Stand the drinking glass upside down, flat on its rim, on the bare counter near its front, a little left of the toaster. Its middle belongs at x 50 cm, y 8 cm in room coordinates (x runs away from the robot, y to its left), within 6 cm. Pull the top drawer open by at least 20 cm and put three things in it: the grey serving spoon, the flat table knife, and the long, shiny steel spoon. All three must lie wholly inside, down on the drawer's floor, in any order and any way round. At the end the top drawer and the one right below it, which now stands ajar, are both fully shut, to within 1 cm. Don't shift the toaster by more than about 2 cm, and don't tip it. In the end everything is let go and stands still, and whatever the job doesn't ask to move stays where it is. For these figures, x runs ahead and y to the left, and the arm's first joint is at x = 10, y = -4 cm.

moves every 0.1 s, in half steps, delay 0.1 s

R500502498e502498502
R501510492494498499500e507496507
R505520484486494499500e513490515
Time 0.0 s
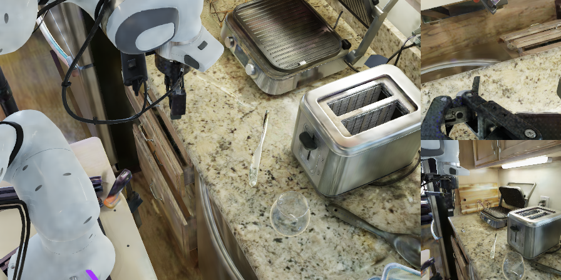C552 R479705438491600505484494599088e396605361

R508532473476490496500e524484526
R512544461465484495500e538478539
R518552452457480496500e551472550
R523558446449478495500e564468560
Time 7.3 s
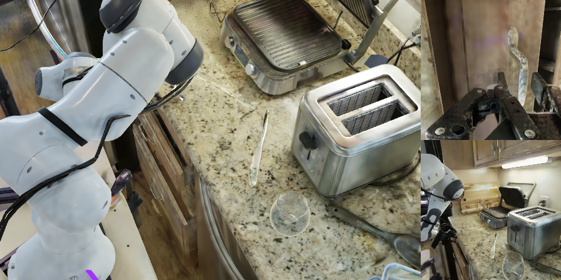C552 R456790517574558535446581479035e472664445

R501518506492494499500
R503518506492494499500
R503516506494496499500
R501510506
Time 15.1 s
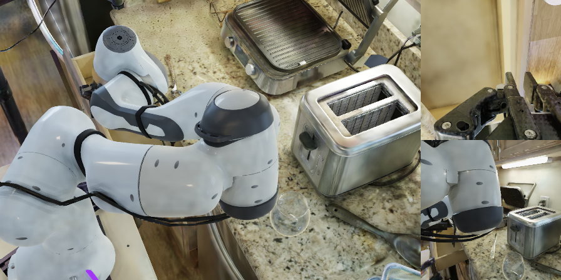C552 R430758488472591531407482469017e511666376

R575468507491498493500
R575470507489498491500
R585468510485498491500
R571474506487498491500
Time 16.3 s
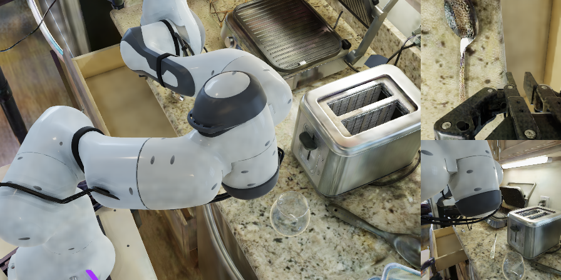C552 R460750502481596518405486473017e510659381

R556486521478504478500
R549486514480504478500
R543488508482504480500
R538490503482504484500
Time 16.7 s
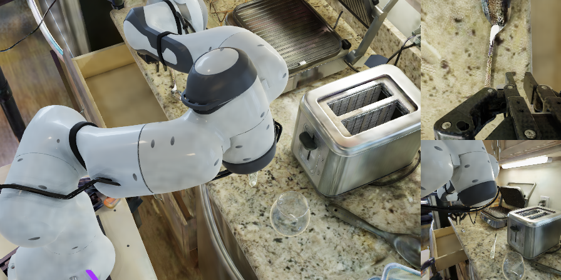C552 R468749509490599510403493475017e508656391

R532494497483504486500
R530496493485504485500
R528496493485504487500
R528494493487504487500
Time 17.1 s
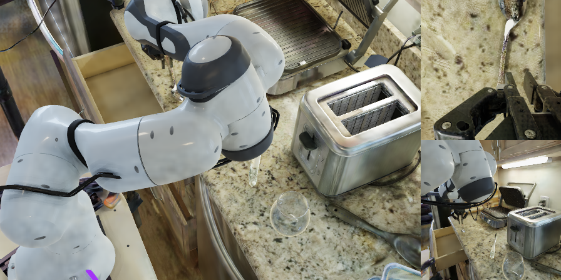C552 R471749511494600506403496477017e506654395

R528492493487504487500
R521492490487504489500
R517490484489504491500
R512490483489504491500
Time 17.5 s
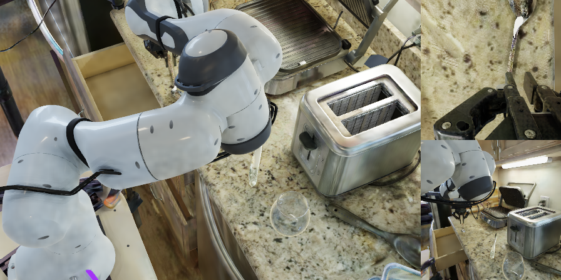C552 R473749512496600504403497478017e506654398

R510490481491502493500
R510492479491502493500
R510492479491502493500
R510492481493502493500
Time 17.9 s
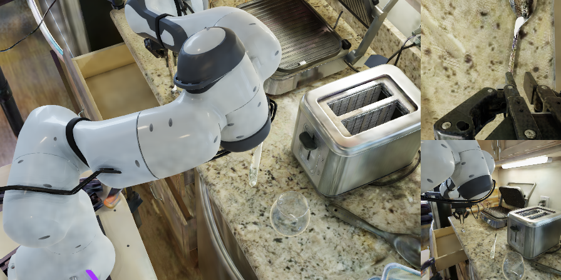C552 R473749512497600503402497478017e505653398

R509492487495502494500
R505494491
R501498494
R498502496
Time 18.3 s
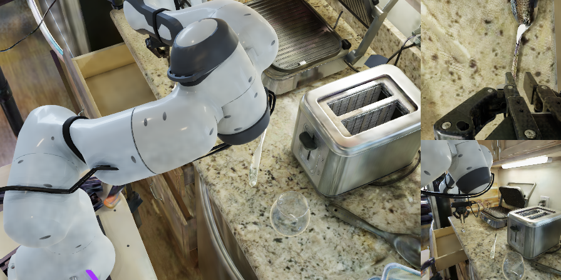C552 R475748511500600500402500479017e504649399

R494504497
R494506499
R494504501
R496502502
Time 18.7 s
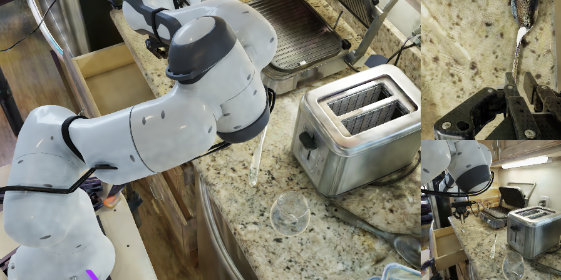C552 R475748510501600500402500478017e503648399

R496500502
R496500502
R496500502
R496500502
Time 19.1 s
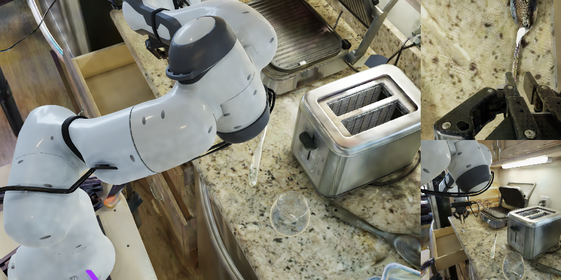C552 R475748510500600500402500479017e503648399

R496500502
R496500502
R496500502
R496500502
R496500502
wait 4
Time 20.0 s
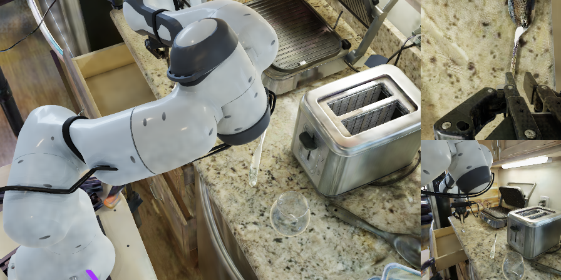C552 R474748510499600500402499479017e504649398

hold
hold
R504500502
R504500502
R504506500500500498531
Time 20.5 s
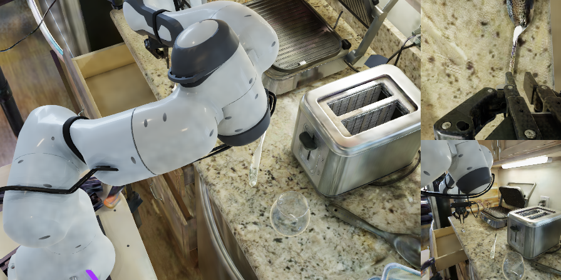C552 R474748510499600500402499479017e504649398

R506512497500502498531
R505516493500504498530
R505518493500504498516
R507522493500506498500
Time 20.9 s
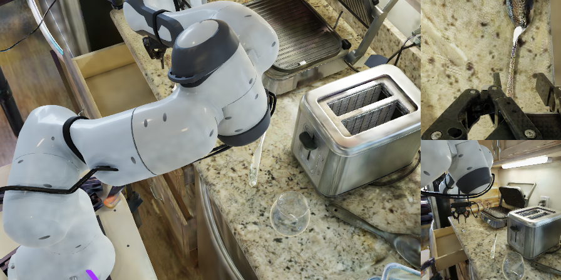C552 R474749510499600500402499480048e504650398

R507526493500506498500
R505528493502506498500
R506524495
R504522498
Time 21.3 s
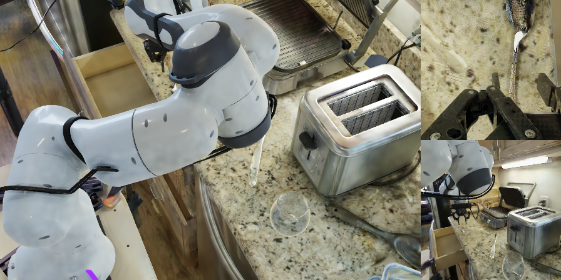C552 R475751509499600500402499483049e504650398

R504522498502504498500
R506524497
R506526497
R504528500
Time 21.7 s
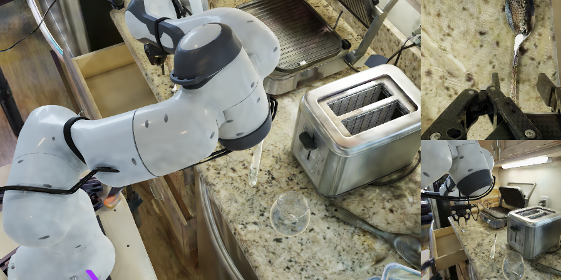C552 R475753508499600500401499484049e505651398

R504524500
R504526502
R504526502
R502524504
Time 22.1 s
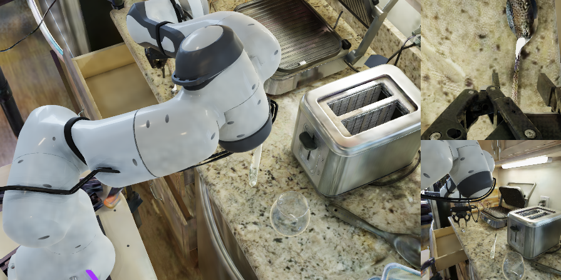C552 R475755507498600500401498484049e505652398

R502522504
R502518504
R502518504
R503516506
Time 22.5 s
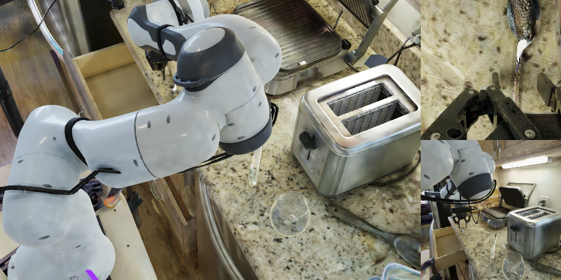C552 R475757507498600500401498484049e505653398

R503518506
R503518506
R503518506
R503518506
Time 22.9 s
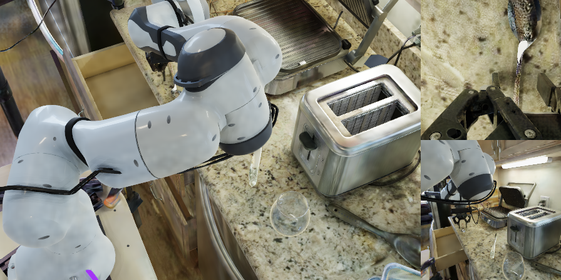C552 R475758507498600500401498484049e506654398

R503518506
R503518506
R503520506
R503520506
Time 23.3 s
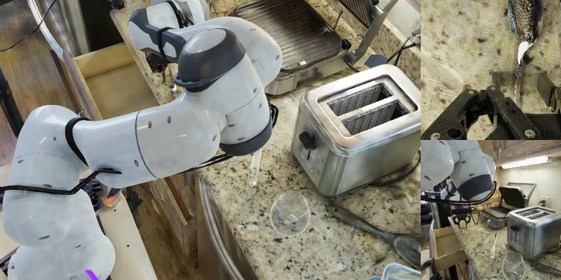C552 R475759507498600500401498484049e506654398

R503520508
R500500500500500500500
hold
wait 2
R500500500500500500460
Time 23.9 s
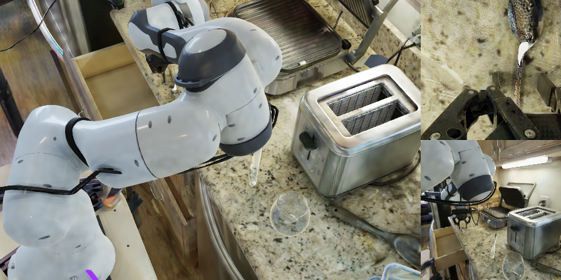C552 R475759507498600501401498485049e506654398

R500498500500500500460
R500498498500500500460
R500502496498500500471
R500502496498500500487
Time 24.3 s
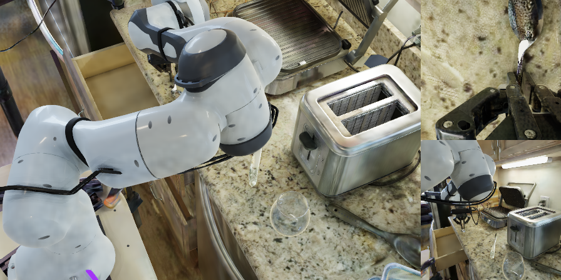C552 R475759507498600501401498485010e506654398

R500502496498500500493
R497468494500500500494
R495434494500500500494
R472430476507496505494
R452438458513494507494
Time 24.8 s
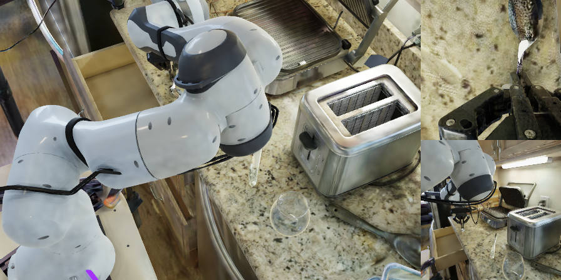C552 R473756508497600503401497485007e506654396

R436458438515490509494
R449476444513492507494
R447486447515494507494
R445490453518494504494
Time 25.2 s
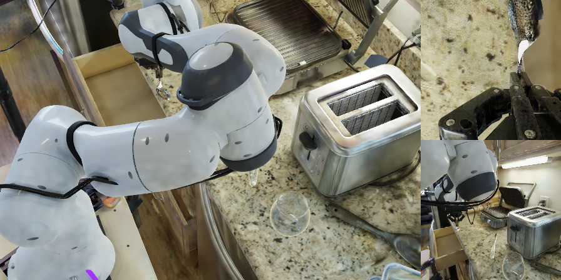C552 R464750502490599509402492480007e507652387

R436492454523492506494
R451494464518494502494
R453510466516500501494
R453528470514506497494
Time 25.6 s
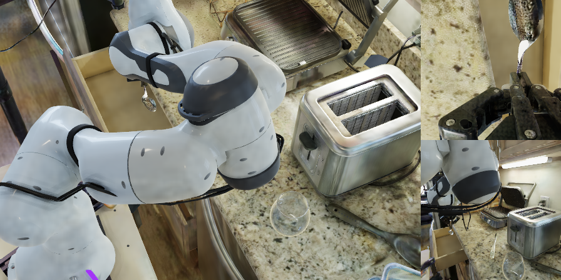C552 R455750494485598516404489476007e508652380

R449542472514508497494
R458564480507514491494
R473580490501520488494
R484584503497522484494
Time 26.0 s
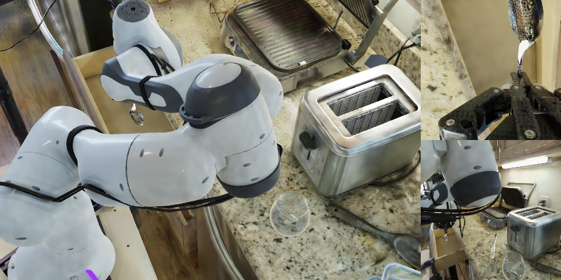C552 R448757489487597521402491480007e508653378

R489590515492524483494
R498594522492526479494
R507592528490526477494
R513594529490524475494
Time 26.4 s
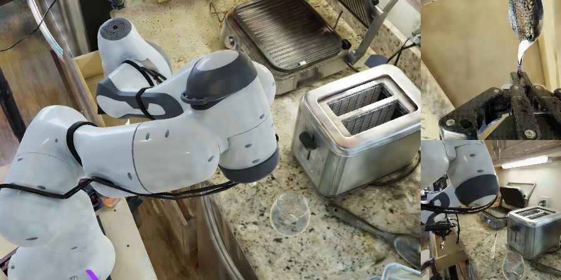C552 R444770486495598517400496493007e508656388

R515598531489522473494
R517590531492518475494
R525584530491506473494
R533572531491498473494
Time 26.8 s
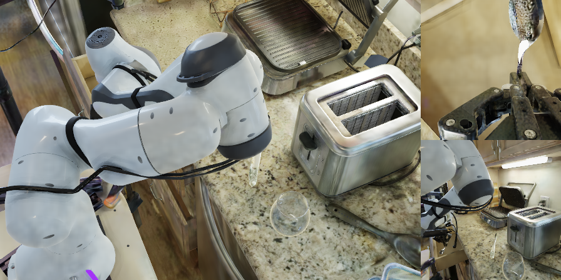C552 R444783487508599510400507503007e506659402

R539562531493494472494
R535546529496494476494
R533538527496492478494
R532530525496492480494
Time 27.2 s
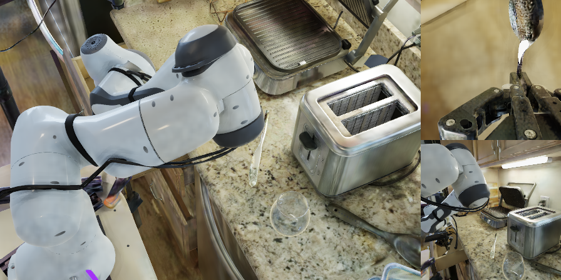C552 R447791488517598505401517500007e503663410

R532528525496490480494
R530526523498488482494
R528524524498488482494
R528524522496488482494
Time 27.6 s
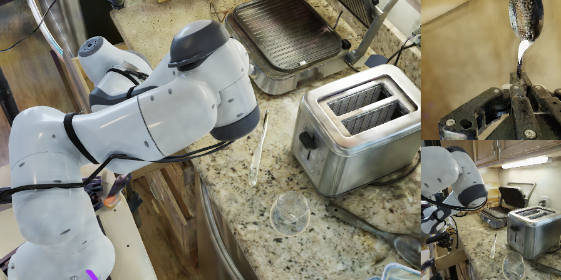C552 R450794489523597504403523497007e501664414

R528522524497486484494
R526520524497486484494
R522516524499490488494
R518512520499492490494
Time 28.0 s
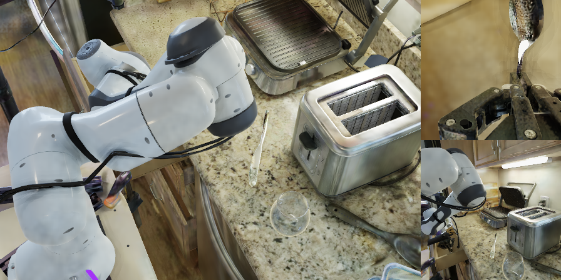C552 R452797489528596502404528494007e500664417

R516508521499492492494
R516508519499492492494
R516508519499492492494
R514508519499494492494
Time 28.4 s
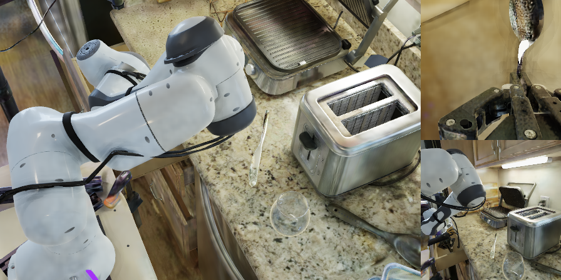C552 R452797490528596502404528493007e500665418

R510506517499494494494
R505506512
R503504506
hold
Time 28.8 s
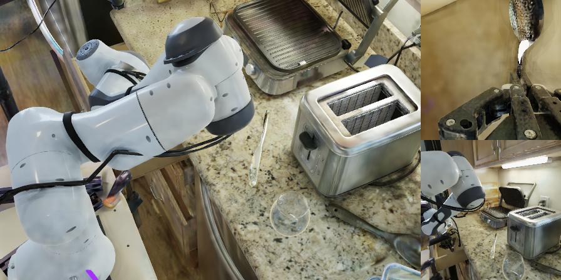C552 R453798492531595503405531490007e499666419

hold
R502496498
R502496498
R502496498
R502496498
R502496498
R502496498
R502496498
R502496498
R502496498
R502496498
R500496498
R498496498
R498496500
R498496500
